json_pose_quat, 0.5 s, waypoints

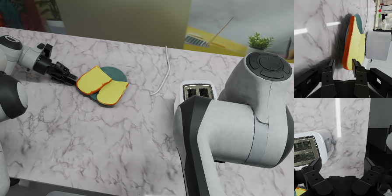R 326 -226 298, 0 1 -100, -100 0 0, 85. L 615 329 38, -12 -88 -45, -4 -45 89, 36. Camera 67 -81 931, 49 7 -87, 15 -99 0
{"right": {"position": [0.326, -0.226, 0.298], "rotation": [0.005, -0.707, 0.707, 0.005], "gripper": 0.085}, "left": {"position": [0.615, 0.329, 0.038], "rotation": [0.523, 0.850, -0.050, -0.041], "gripper": 0.036}}

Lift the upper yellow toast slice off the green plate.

{"left": {"position": [0.614, 0.298, 0.037], "rotation": [0.520, 0.852, -0.052, -0.035]}}
